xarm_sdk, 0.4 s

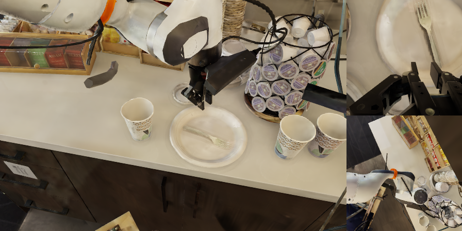R 592 211 112, 10 -4 -99, -98 -17 -9, 25. Camera 252 -195 691, 32 55 -77, 86 -51 -1
arm.set_servo_cartesian([591.8, 210.7, 112.0, -174.6, -3.3, -80.7])
arm.set_gripper_position(244)

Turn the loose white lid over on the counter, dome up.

arm.set_servo_cartesian([603.4, 261.9, 123.1, -159.3, -0.5, -123.5])
arm.set_gripper_position(252)
